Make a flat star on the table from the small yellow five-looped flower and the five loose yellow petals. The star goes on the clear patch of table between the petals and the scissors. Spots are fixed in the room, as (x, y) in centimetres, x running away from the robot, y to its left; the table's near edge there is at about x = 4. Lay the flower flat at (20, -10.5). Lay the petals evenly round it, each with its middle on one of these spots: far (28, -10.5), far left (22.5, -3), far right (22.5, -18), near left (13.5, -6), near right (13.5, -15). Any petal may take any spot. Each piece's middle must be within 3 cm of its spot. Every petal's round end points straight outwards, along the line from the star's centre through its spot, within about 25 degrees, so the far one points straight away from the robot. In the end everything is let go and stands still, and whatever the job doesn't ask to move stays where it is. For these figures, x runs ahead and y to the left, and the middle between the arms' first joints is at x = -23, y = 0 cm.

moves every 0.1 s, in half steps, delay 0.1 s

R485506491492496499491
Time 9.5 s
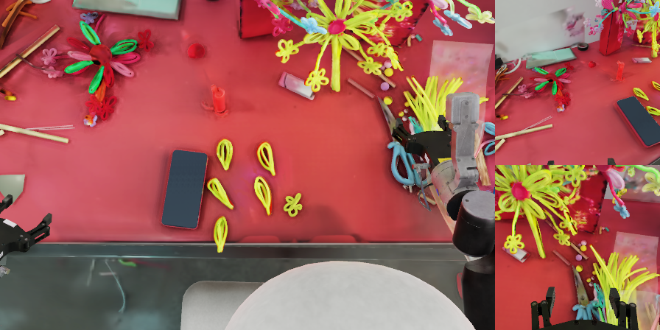C575 R577740333493559580600500509070e595729208 L406736293532559574591502459069e421698174

R471514484484492499491
R444520474474486498494
R427526463464482494500
R423536451455478485500e615436605
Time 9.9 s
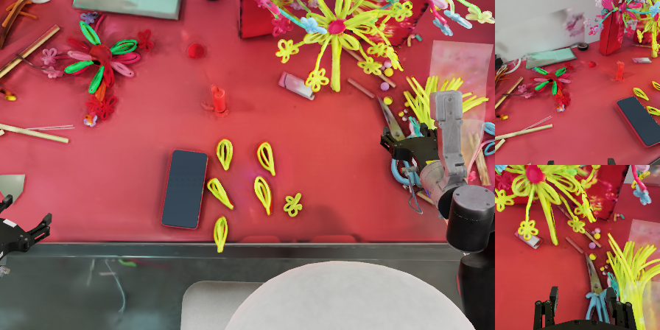C575 R570743330488568572599503514062e599728213 L406736293532559574591502459069e421698174

R416546439447474482500e597428628
R409552432440472478500e564432644
R409554426438470474500e580380683
R407554424436468470500e573332716
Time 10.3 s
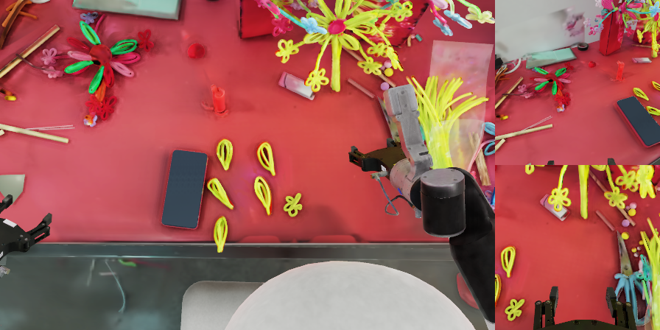C575 R554749322482583552596505526062e611718230 L406736293532559574591502459069e421698174

R429554429439470464500e537316720
R467544450451480463500e504342676
R488528473468488468500e481380630
R502504504491494481500e482436565
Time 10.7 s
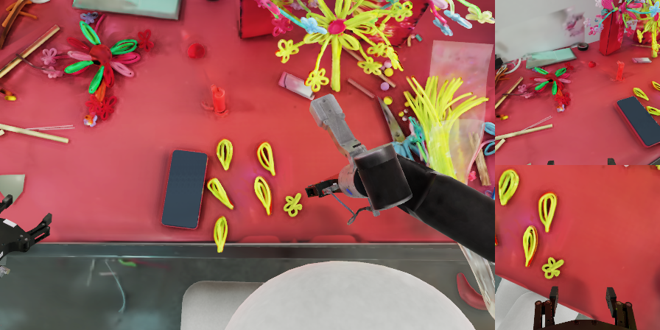C575 R538758309488598518591504541062e616698259 L406736293532559574591502459069e421698174

R501494510500498494500
R502498504
hold
hold
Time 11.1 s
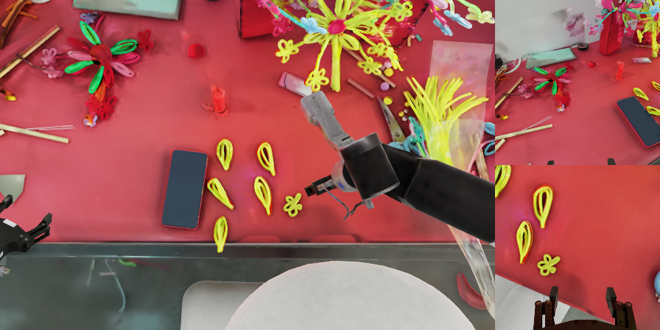C575 R538758310493599515591500542062e614691266 L406736293532559574591502459069e421698174

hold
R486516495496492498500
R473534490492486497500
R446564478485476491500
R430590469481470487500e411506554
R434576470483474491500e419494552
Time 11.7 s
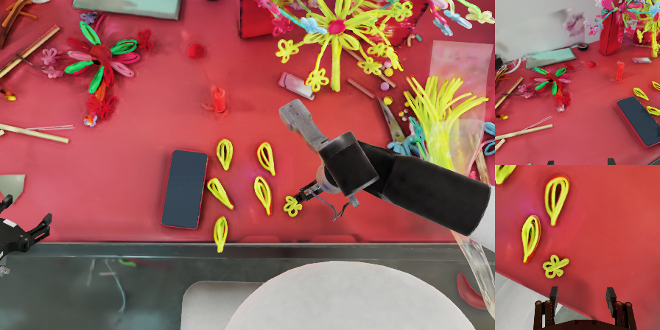C575 R531768306496600507585500553062e607693270 L406736293532559574591502459069e421698174

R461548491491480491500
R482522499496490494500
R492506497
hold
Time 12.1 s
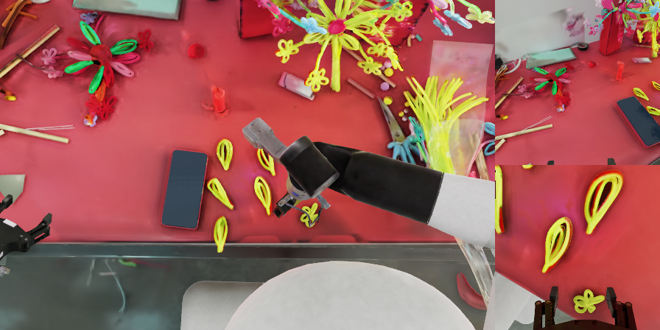C575 R524777304500600500578500563062e595693276 L406736293532559574591502459069e421698174

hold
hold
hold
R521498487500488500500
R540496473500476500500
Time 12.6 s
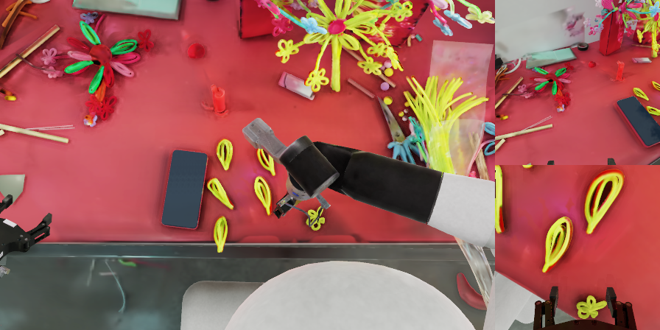C575 R524776303500600500577500564062e596693276 L406736293532559574591502459069e421698174

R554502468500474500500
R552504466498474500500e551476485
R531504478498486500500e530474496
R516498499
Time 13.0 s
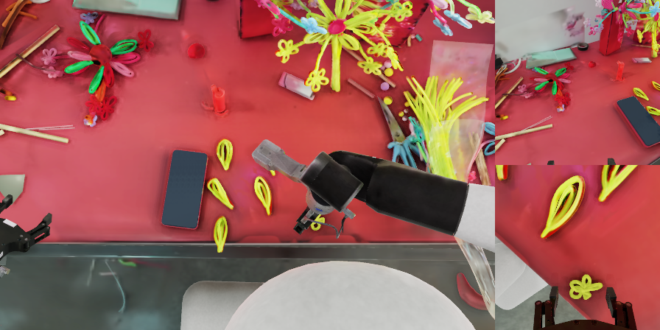C575 R533777297500600499564501577062e604692273 L406736293532559574591502459069e421698174

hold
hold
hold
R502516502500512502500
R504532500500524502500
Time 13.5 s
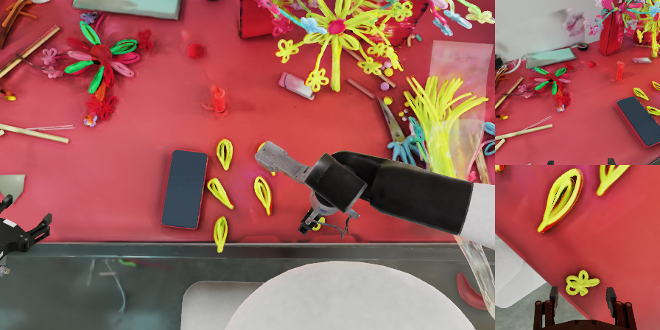C575 R534777297500600500565500576062e605690273 L406736293532559574591502459069e421698174

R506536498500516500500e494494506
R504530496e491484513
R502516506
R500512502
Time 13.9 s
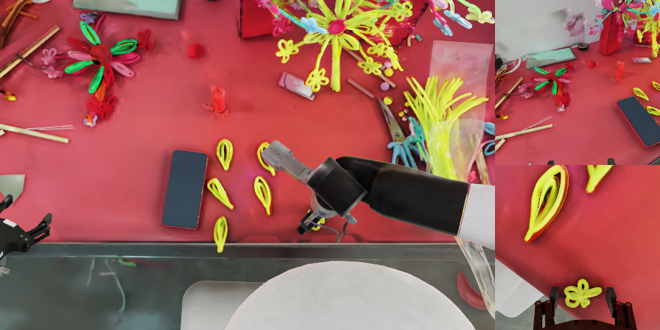C575 R535783297499600500571500570062e605689273 L406736293532559574591502459069e421698174

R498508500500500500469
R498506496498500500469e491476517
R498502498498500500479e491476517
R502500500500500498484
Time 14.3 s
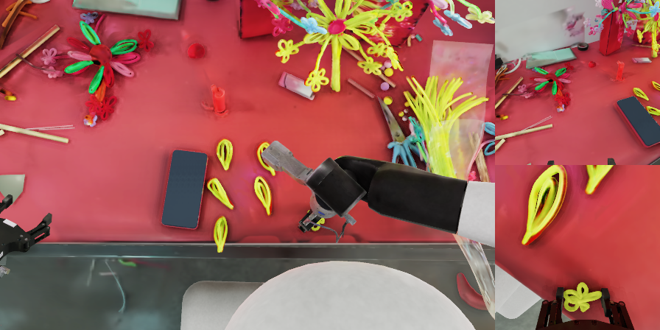C575 R534784297499600500571501570047e604688275 L406736293532559574591502459069e421698174

R500502500500500498484
R500502500500500500484
hold
hold
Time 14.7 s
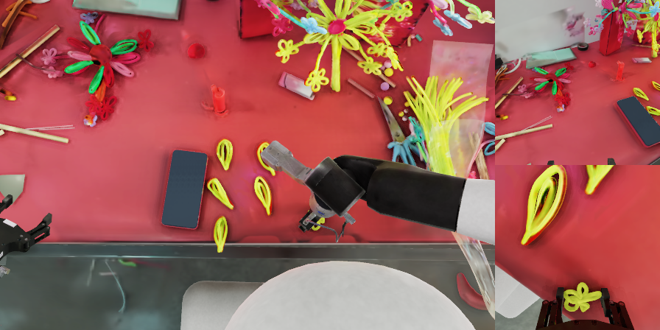C575 R534784297500600500571500570047e604687275 L406736293532559574591502459069e421698174

hold
hold
R500484498
R500468498
R507454522502490500490
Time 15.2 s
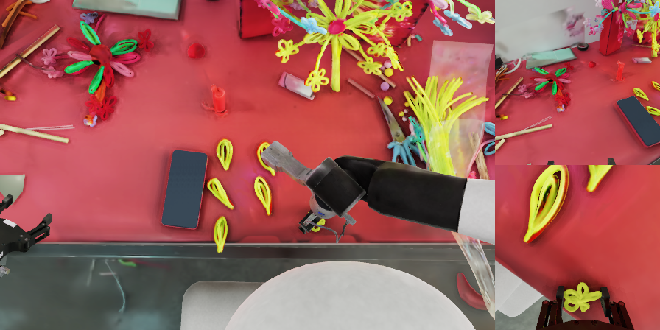C575 R534783296500600499572501570047e604686276 L406736293532559574591502459069e421698174

R515448541502482500490e503444518
R525460576502468500490e499452516
R539476604504454498490
R543492605502452498490
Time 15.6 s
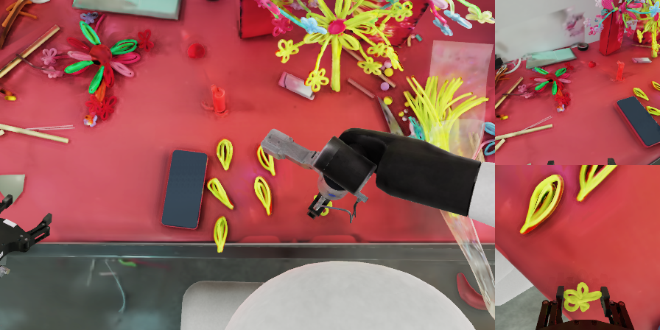C575 R538775306499600500558501582047e604677278 L406736293532559574591502459069e421698174

R548500611500446498490e445402542
R549516603502450496490e437416540
R552524595502454494490e436446532
R538530558501476492490e457486517
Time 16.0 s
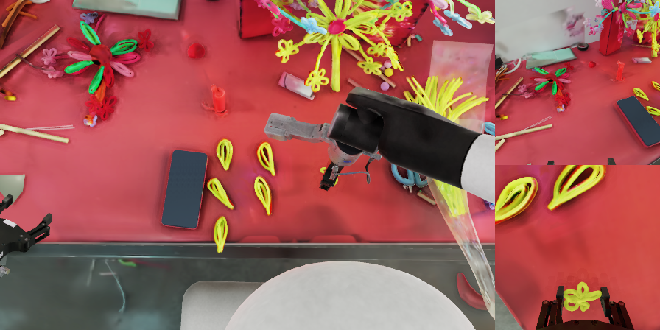C575 R543778321497600499533502594046e598669283 L406736293532559574591502459069e421698174

R513534519502494496490
R498524498500498500514
R500512500500500498509
R498502502502500500506
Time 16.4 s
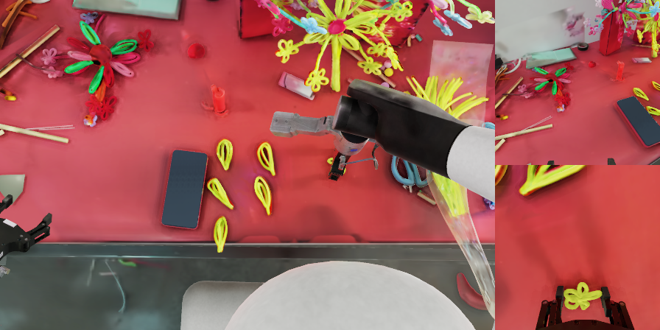C575 R546784326500600499527501596052e593668285 L406736293532559574591502459069e421698174

hold
hold
hold
hold
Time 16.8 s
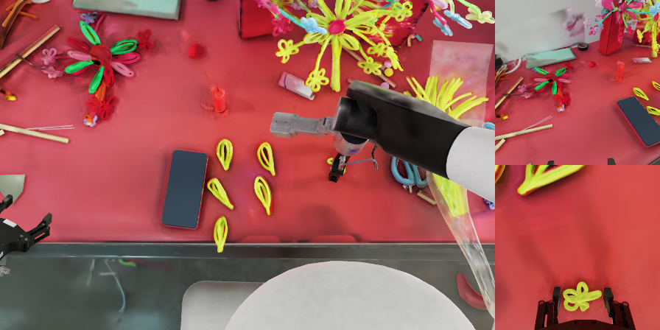C575 R546784326500600500526500596055e593668285 L406736293532559574591502459069e421698174

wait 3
R500486502
R500472502
R483458491500486500500
R467454480500470500500
R433466462500444500485
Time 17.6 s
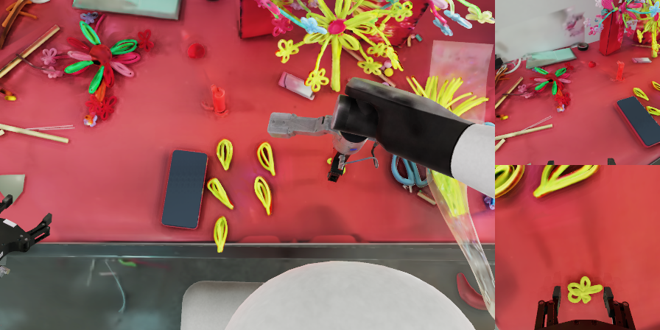C575 R544778324499600500520500598055e592665285 L406736293532559574591502459069e421698174

R410480448502424498485
R398492437500416498490
R400496437500414498500e435496512
R402498436502416498500e438508508
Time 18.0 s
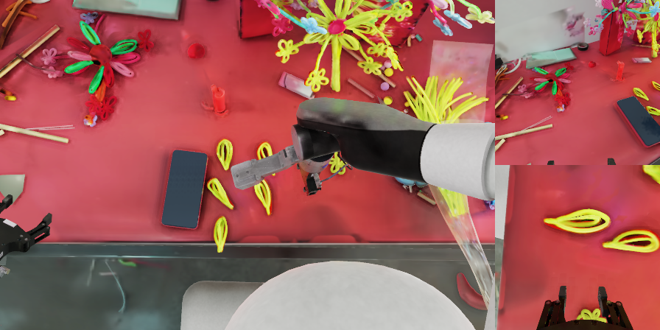C575 R526775314500600500467500594041e581658288 L406736293532559574591502459069e421698174

R395500429498418500500
R397500431498416500500
R402500438500416500500e426516499
R402504440502418498500e431532495
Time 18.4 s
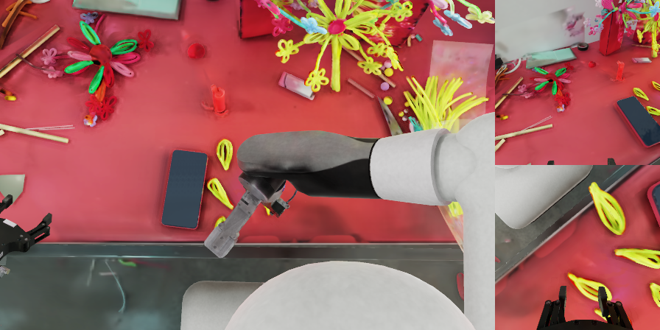C575 R506775301500600500419500558041e567659289 L406736293532559574591502459069e421698174

R395510431498420500500
R418512443498436500500
R443512462498458500500
R472510478498482500500
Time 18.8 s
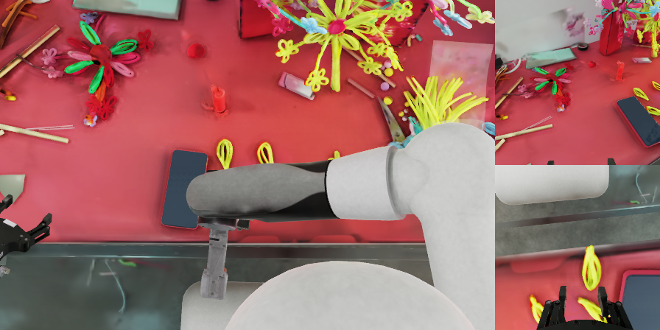C575 R489776292501600501401501510041e557668287 L406736293532559574591502459069e421698174

R487506485
hold
hold
hold
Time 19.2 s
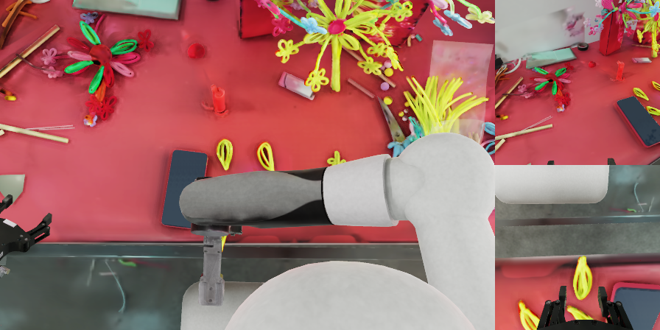C575 R487777289500600500400500506041e556674286 L406736293532559574591502459069e421698174

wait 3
R498518500
R498536502500502500500
R500540494
R500532494
R500520494
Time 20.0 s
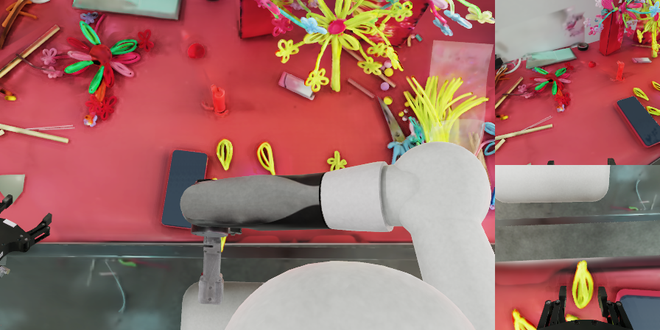C575 R486783290500600501400500507041e556680285 L406736293532559574591502459069e421698174

R500512496
R500506498498500502469
R500504500500500502469
R502504500500500500479
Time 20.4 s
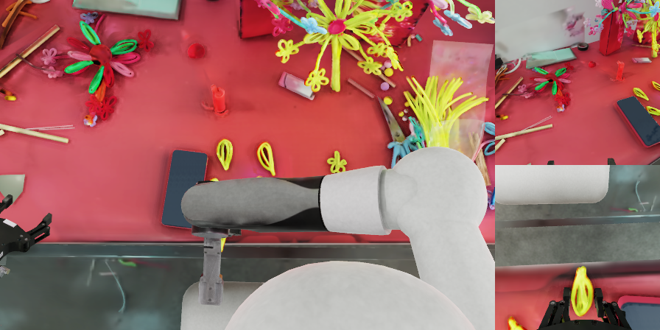C575 R486785290500600500400500507027e557682284 L406736293532559574591502459069e421698174

R502502500500500500488e504510498
R502502498500500500488e504510498
R502502498498500500488
hold
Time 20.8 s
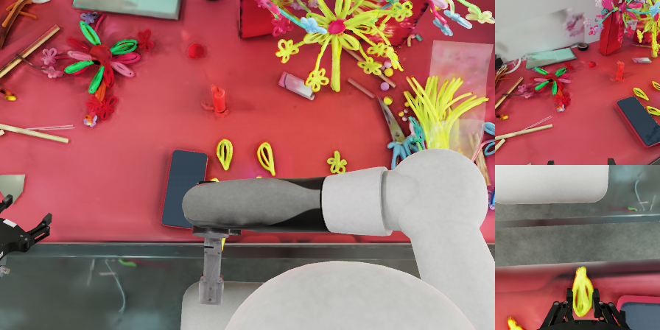C575 R486785290499600500400499507023e557683284 L406736293532559574591502459069e421698174

hold
hold
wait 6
R502484498
R502466498
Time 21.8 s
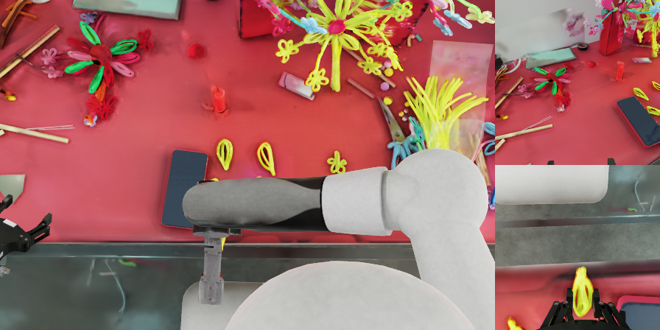C575 R486784289500600500400500507023e558683285 L406736293532559574591502459069e421698174

R515450507502516500490
R531446514502532500490
R560464522500558500490
R580480525500580500490
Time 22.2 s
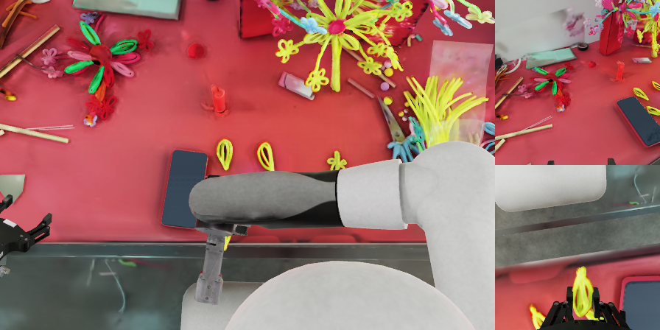C575 R491776290500600500403500524023e564680286 L406736293532559574591502459069e421698174

R592492524500588500490
R590498522500586502490
R590500522498586502490e589510484
R590500520498588500490e587514476
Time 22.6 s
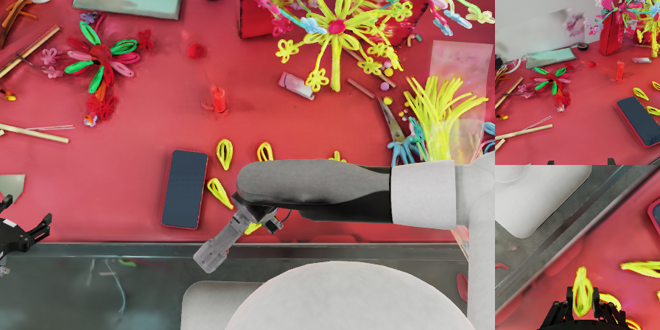C575 R508775295500600500436500576023e582682285 L406736293532559574591502459069e421698174

R592498526500586500490
R590500520500586502490
R591502518498588502490
R589502516498588502490
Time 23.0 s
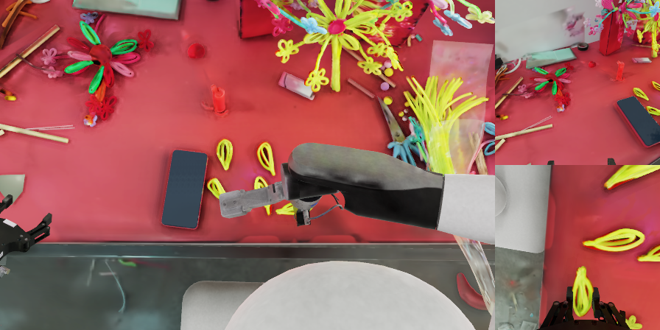C575 R525775299500600500490500600023e598686279 L406736293532559574591502459069e421698174

R611496535502604496490e560418494
R639494543502626494490e582446470
R663498545499644490490e595468450
R681502542497658490490e600472439
